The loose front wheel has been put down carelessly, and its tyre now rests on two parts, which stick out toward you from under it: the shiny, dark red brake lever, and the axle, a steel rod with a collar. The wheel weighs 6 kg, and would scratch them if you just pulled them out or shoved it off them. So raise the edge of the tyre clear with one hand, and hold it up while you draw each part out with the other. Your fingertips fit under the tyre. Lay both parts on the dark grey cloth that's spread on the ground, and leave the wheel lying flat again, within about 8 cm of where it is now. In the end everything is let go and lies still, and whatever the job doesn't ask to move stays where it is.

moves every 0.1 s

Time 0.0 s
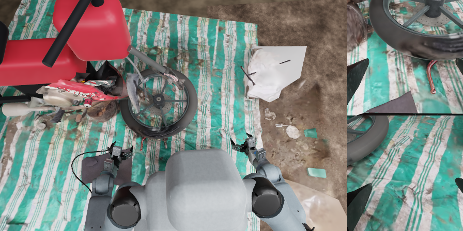C571 R586812326474557578595501531102e618724192 L421814318516559579598503478102e420731177

R490506503501498500500 L504510500497499500494
R480512507502495501500 L508520500494498501494
R466522512503492502500 L515533502490497501483
R457530516504490502500 L519542502488495500486
R449534517504488503500 L522547503487495500477
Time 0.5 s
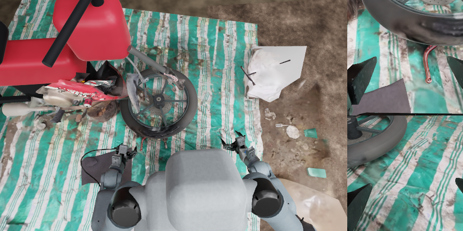C571 R570821331463552577590501543102e617734199 L426830317510572569599501484083e421739183

R448536517504488503500 L523551502485495501484
R448536518504488503500 L522548503486495501477
R448536518503488503500 L523546504487495500485
R449536519504488503500 L517537503489496501485
R449536519504488503500 L513527503492498501491e502516522
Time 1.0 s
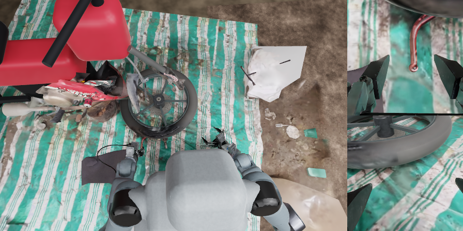C571 R542839339443543570578501563102e609753217 L436852318504586551600499493054e428754195

R452539518503490502500 L506513502497499500495e493505513
R454539519504491502500 L501504501
R461541518503493503500
R470543518502495503500
R481541515502498502500 Le489497504
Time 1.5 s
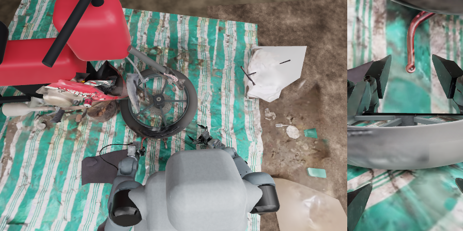C571 R521857348432534564569500573102e593767237 L437854318504587549600499493051e426754197

R486538513501500501500 Le486496505
R494524506
R499509501
hold
hold
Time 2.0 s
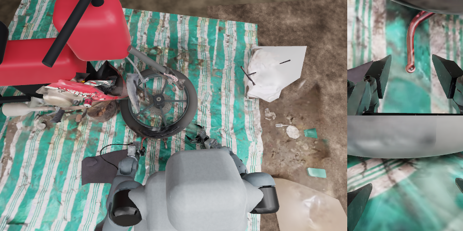C571 R519864350432534565569500573102e586770246 L437854318504587549600499493051e424754198

hold
hold
hold
hold
hold
R493504508
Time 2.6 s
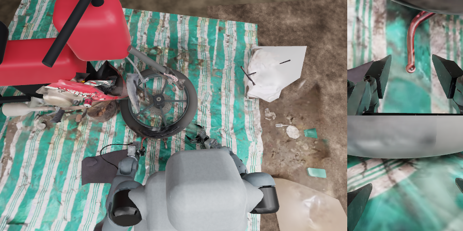C571 R519865350432534564569500573102e586770247 L437854318504587549600499493051e423753198

R486507517
R481505522
R482504520
R485504516
R485502515e493500520
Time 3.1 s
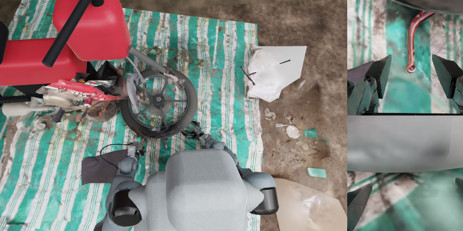C571 R511867359432534565569500573102e579772255 L437854318504587549600499493051e423753198

R489495511500500502500e499499513
R491490507501500503500
R495488504500501504500
R495483505501501505500
R493479507503500505500
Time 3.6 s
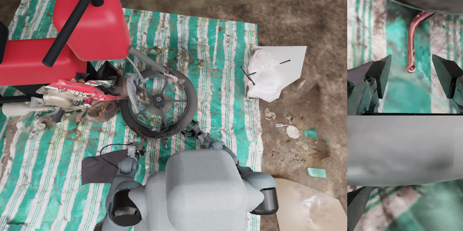C571 R509865359431532565569505572101e579771257 L437854318504587549600499493051e423753198

R491474511504500505500
R489470514505501505500e507498501
R488467516506501506500e507498503
R486465517507500506500
R485462519507500506500
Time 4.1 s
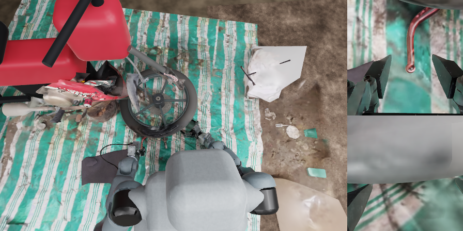C571 R508860359430529565569506572101e582771256 L437854318504587549600499493051e423753198

R485460521507500506500
R485458522508500506500
R485451523509501507500
R484447524509501508500
R484446524509501508500
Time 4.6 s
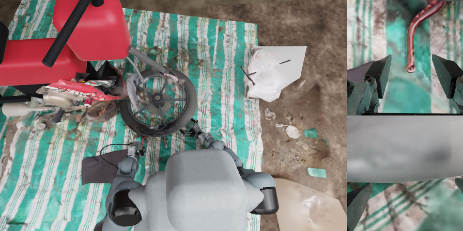C571 R507855359429526565569507572101e584771253 L437854318504587549600499493051e423753198

R485445525510501508500
R486451525509501507500e504499506
R487458524508501506500e503499509
R487461523508500506500
R488461524508501506500
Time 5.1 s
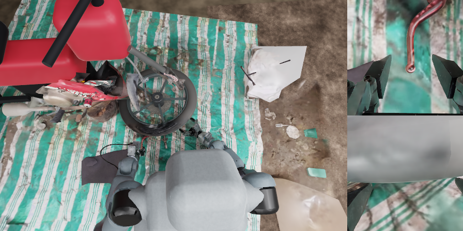C571 R506852360429524566569507572101e586770253 L437854318504587549600499493051e423753198

R488462524508501506500
R488462523508501506500
R488462523508501506500
R488463523508501506500
R488463523507501505500
R488464523507501505500
R488463523508501506500
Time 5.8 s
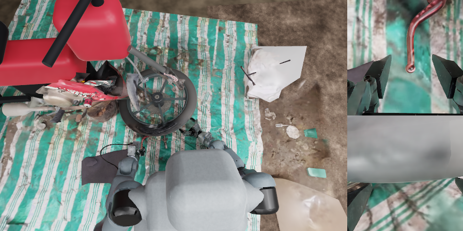C571 R506852360428524566569507572101e587770253 L437854318504587549600499493051e423753198

R488462523508501506500
R488463523507501506500
R488464523507501506500
R488463523507501506500
R489463523507501505500 L501511507
R489464523507501505500 L502521513
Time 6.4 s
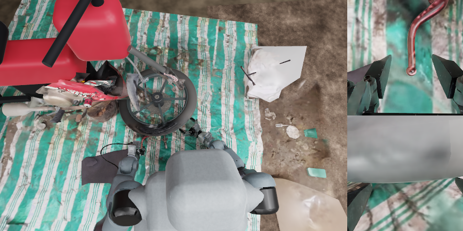C571 R506852360428524565569507573101e587770253 L436857320504587550600500493051e423755200

R488463523508501506500 L503524514499500500495
R488463523508501506500 L503524513499500500495e496509522
R489463523508501506500 L503520511e494506519
R489464523507501506500 L500517507
R489464523507501506500 L501510503500501500460
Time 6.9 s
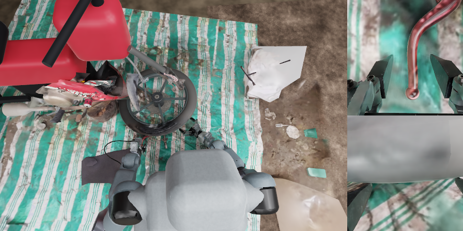C571 R506851360428523565568507573101e587770253 L437866326504587549600500493041e422759209

R489464523507501505500 L501503501500501499460
R489464523507501505500 L502501499500500499466
R489464523507501505500 L500500500500500500486
R489463523508501505500 L500500500500500500488
R489463523508501506500 L500500500500500500488
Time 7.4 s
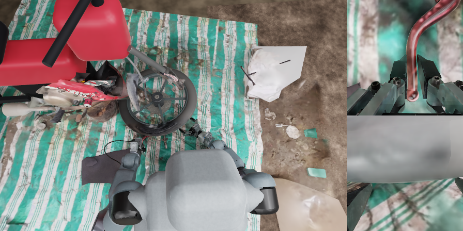C571 R506851360428524565568507573101e587770253 L437867326505587549600499492013e422759209

R489463523508501506500 L500500500500500500488
R489463523507502506500 L498495493
R489464523507502505500 L495491485
R489464523507501505500 L489491473
R488463523507501506500 L486493466
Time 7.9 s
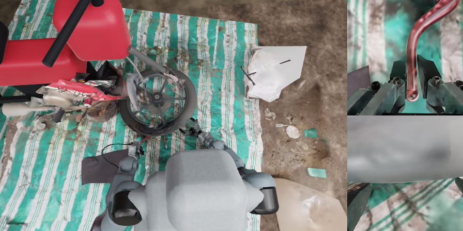C571 R506851360428524566569507572101e587770253 L434864319504587550600499492013e419754203

R488463523507501506500 L482495464e478473478
R488463523508501506500 L480495465e477472481
R488463523508501506500 L478496471
R488464523507501505500 L483498473
R488464523507501505500 L489498486
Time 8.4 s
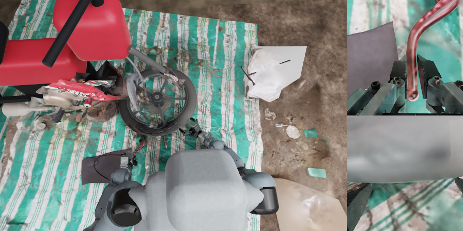C571 R506852360428524566569507573101e587770253 L425862304504587549600499492013e412744194

R488463523507501506500 L497499495
R488462523508501506500
R488462523508501506500
R488462523508501506500
R488463523508501506500
R488463523508501506500
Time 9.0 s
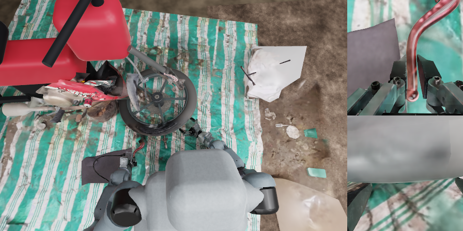C571 R506851360428523566568507573101e587770253 L425862303505587549600499492013e412742194

R489464523507501505500
R489464523507501505500
R488463523507501505500 L487497494
R488463523508501506500 L474495488500502500490
R488462523508501506500 L455493480499504501490
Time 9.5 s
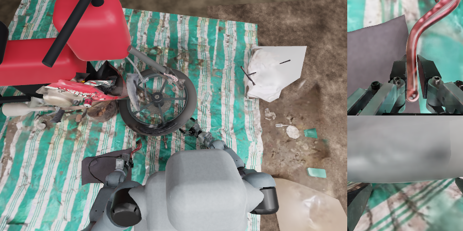C571 R506851360428524565568507573101e587770253 L419860300507586550599498490013e408738193

R489463523507501506500 L445492474499504501490
R489464523507501506500 L438494471499504502490
R489464523507501505500 L439498470499505501490
R489464523507501505500 L437501470499505501490
R489463523508501505500 L435503469499505502490
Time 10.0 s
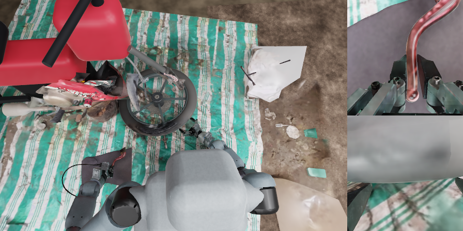C571 R506852360428524565568507573101e587770253 L391857287512586550598498479013e396723193

R488463523508501506500 L442509471498504502490
R488463523508501506500 L449515475498503501490
R489463523507502506500 L466519484
R489464523507502506500 L478522490
R489464523507501506500 L492514496
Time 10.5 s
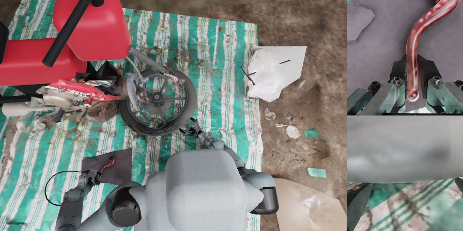C571 R506851360428523565568507573101e587770253 L373864278513587548597499475013e393724197

R488463523507501506500 L497506498
R489464523507501505500
R489464523507501505500
R489463523508501505500
R488463523508501506500
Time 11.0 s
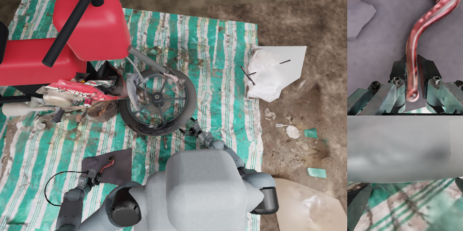C571 R506852360428524565568507573101e587770253 L373865278513587548597499476013e394725197

R488463523508501506500
R489463523508501506500
R489464523507502505500
R489464523507502505500
R488463523507501506500
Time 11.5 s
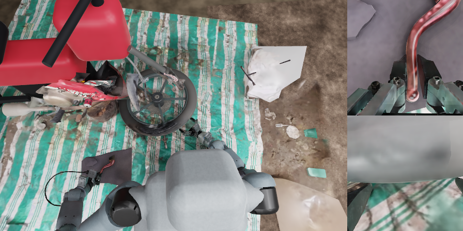C571 R506852360428524566569507572101e587770253 L373865278513587548597499476013e394725197

R488462523508501506500
R488462523508501506500
R488463523508501506500
R488463523508501506500
R489464523507501505500
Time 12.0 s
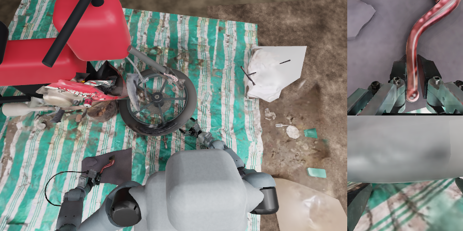C571 R506851360428523566569507573101e587770253 L373865278513587548597499476013e394725197

R489463523507501505500
R488463523507501506500
R488463523508501506500
R489463523508501506500
R489463523507501506500
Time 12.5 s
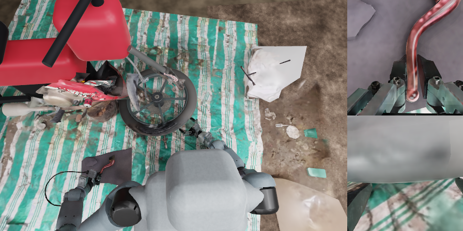C571 R506851360428523565568507573101e587770253 L373865278513587548597499476013e394725197

R489464523507501505500
R489464523507501505500
R489463523508501505500
R489463523508501506500
R489463523508501506500
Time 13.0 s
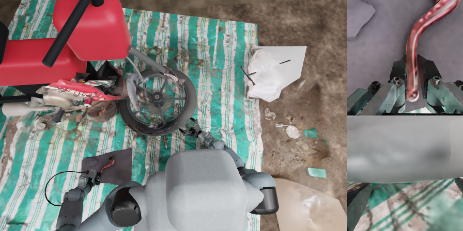C571 R506851360428523565568507573101e587770253 L373865278513587548597499476013e394725197

R489463523507501506500
R489464523507502505500
R489464523507502505500
R489463523507501506500
R488463523507501506500
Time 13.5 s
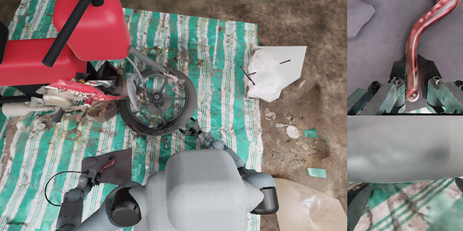C571 R506851360428524566569507572101e587770253 L373865278513587548597499476013e394725197

R488463523508501506500
R489463523508501505500
R489464523507501505500
R489464523507501506500 L500500500500500500524
R488463523508501506500 L500500500500500500524
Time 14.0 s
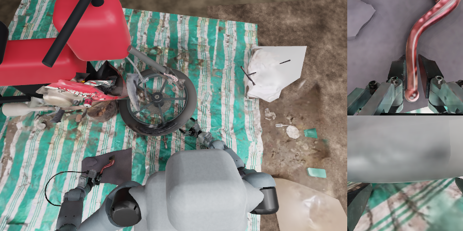C571 R506851360428524566569507572101e587770253 L373865277513587548597499476024e394725197

R488463523508501506500 L500500500500500500520
R489464523507501505500 L500500500500500500506
R489464523507501505500
R489463523507501505500
R488463523508501506500
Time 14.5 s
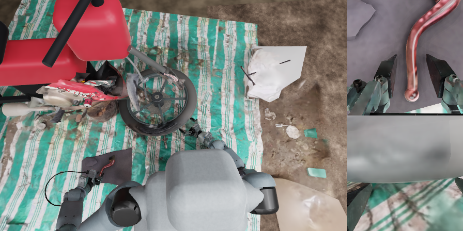C571 R506851360428524565568507573101e587770253 L373865277513587548597499476036e394724197

R488463523508501506500
R489463523508501506500 L500486498
R489464523507501505500 L500471496
R489464523507501505500 L512464501500499501500
R489464523507501506500 L528464507500497501500
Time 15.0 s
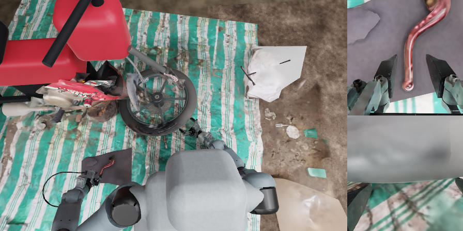C571 R506852360428524565568507573101e587770253 L375855277511588547598500478036e393717193

R489463523508501506500 L551477517501496499500
R489463523508501506500 L560491524501495499500
R489464523507501505500 L566497526501495498500
R489464523507502505500 L565496529501495499500
R489464523507502505500 L564497528501494499506
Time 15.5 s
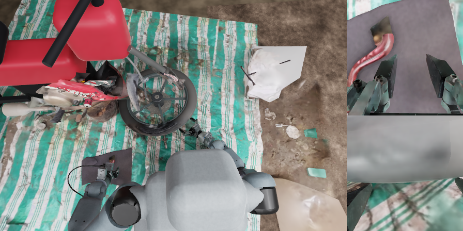C571 R506852360428524566569507573101e587770253 L403852287505588547599500489037e400722187

R488463523508501506500 L566496529501494499506
R488463523508501506500 L565497528501495499506
R488463523507501506500 L565496529502495499500
R488464523507501506500 L562497528501494499500
R488464523507501506500 L563497528501494499500
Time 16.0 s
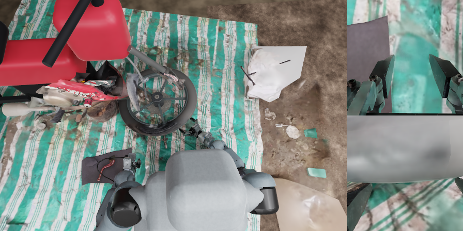C571 R506851360428523566568507573101e587770253 L434852300500588547600500501043e416741188

R488464523507501505500 L562496529501494499500
R489464523507501505500 L563497526500494499500e535536519
R488463523507501506500 L561497527501494499505e533534524
R488462523508501506500 L562499526501494499505
R488462523508501506500 L558501522499494499505
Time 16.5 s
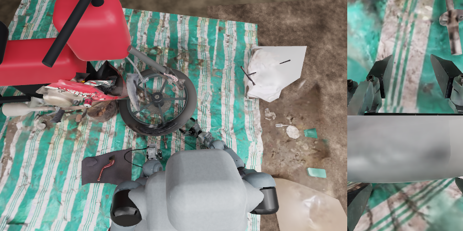C571 R506852360428524565568507573101e587770253 L464852313495588546599499513048e437758197

R488463523508501506500 L553500521499495499500e534524527
R489463523508501505500 L537500517500496500500e515516525
R489463523507501505500 L527500512
R488463523507501506500 L512501505
R488463523508501506500 L503500502
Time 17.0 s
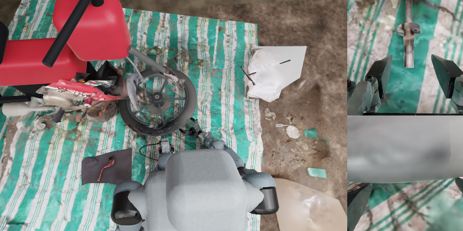C571 R506851360428524565568507573101e587770253 L479852320493589546599499517049e447765206

R489463523508502506500 L498500500
R489464523507501506500 L498500500
R489464523507501505500 L498500500
R489464523507501505500
R489464523507501505500
R488463523508501506500
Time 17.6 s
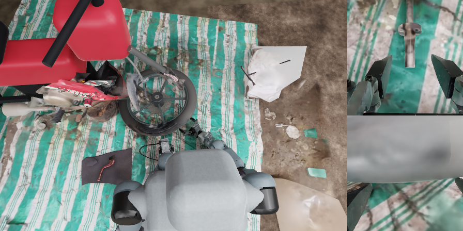C571 R506851360428524565568507573101e587770253 L479852320493589546599499517049e447766207

R488463523508501506500
R489463523508502506500 L498511506
R489464523507502506500 L498522512
R489464523507501506500 L497526514
R488464523507501506500 L498525513e484507528
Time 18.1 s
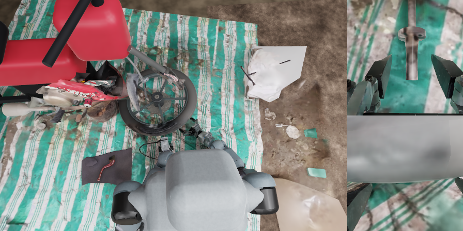C571 R506851360428523565568507573101e587770253 L478860324493589546598499518049e446767212

R489464523507501505500 L500520510e479505528
R489464523507501505500 L498516509
R489464523508501505500 L501509504500500500460
R488463523508502506500 L501504501500500500460e496501506
R488463523508502506500 L503501500500500500463e496500504
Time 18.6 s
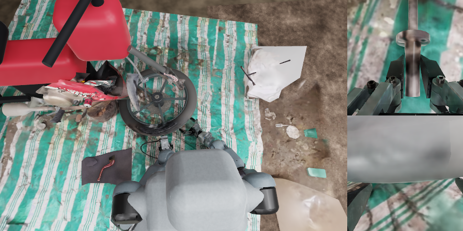C571 R506851360428524565568507573101e587770253 L477865327492589546598499518018e440769219

R489463523507501506500 L501500501500500500482
R488463523507501506500 L501500500500500499485
R488464523507501505500 L501500500500500500485
R489464523507501505500 L500500500500500500485
R489463523508501506500 L502496490
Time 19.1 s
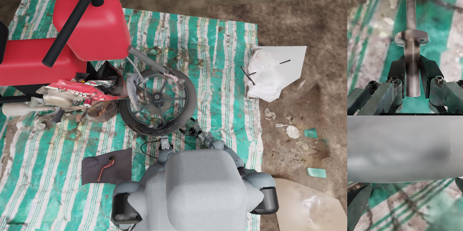C571 R506852360428524565568507573101e587770253 L477865326492589546598499518017e439768218

R488462523508501506500 L503491481
R488463523508501506500 L503493466e482490482
R489464523507502505500 L502495459e478487480
R489464523507502505500 L499497454
R488463523507501506500 L498496454
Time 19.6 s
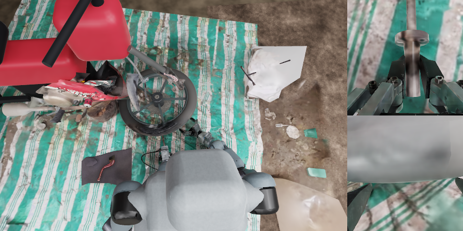C571 R506852360429524566569507572101e587770253 L478862309492588546598499518017e433763209

R488462523508501506500 L494497460
R488463523508501506500 L494497464
R488463523508501506500 L497498481
R489464523507501506500 L501499493
R489463523507501506500 L502498501
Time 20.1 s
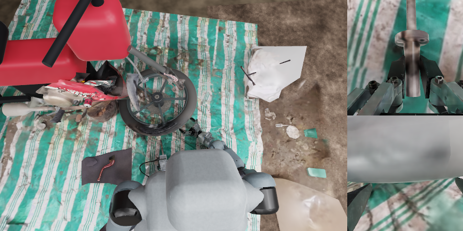C571 R506851360428523566569507572101e587770253 L476862297492589545598500518017e428758201

R488464523507501505500 L502498501
R489464523507501505500 L502498501
R489463523508501505500 L501499500
R488462524508501506500 L501499500
R488462524508501506500
R488462523508501506500
R488463523508501506500
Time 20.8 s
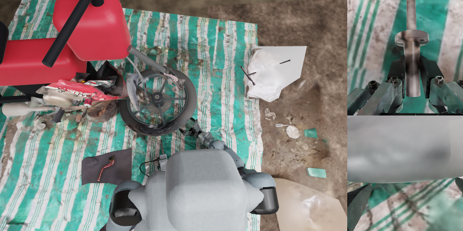C571 R506851360428524566569507573101e587770253 L476861298492589546598499518017e428758201

R488463523508501506500
R489463523507501506500
R489463523507501505500
R489464523507501505500
R489463523507501506500
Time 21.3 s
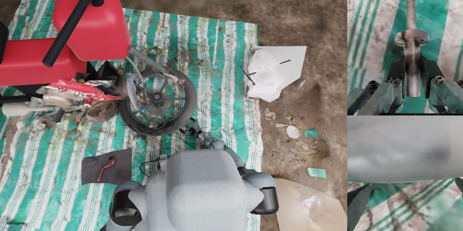C571 R506851360428524565568507573101e587770253 L476861297492589546598499518017e428758201

R489463523507501506500
R489463523508501506500
R489464523508501505500
R489464523507501505500
R489464523507502505500
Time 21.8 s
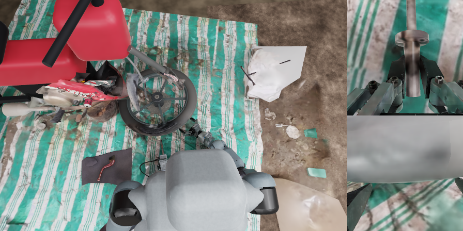C571 R506852360428524565568507573101e587770253 L476861297492589546598499518017e428758201

R489463523507502506500
R488463523508501506500
R488463523508501506500
R489463523508501506500
R489463523507501506500
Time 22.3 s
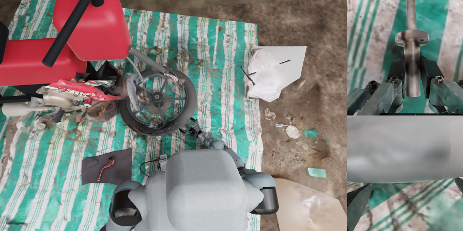C571 R506851360428523566568507573101e587770253 L476861297492589546598499518017e428758201

R489464523507501506500
R489464523507501505500
R489464523507501505500
R489464523507501505500
R489463523508501506500
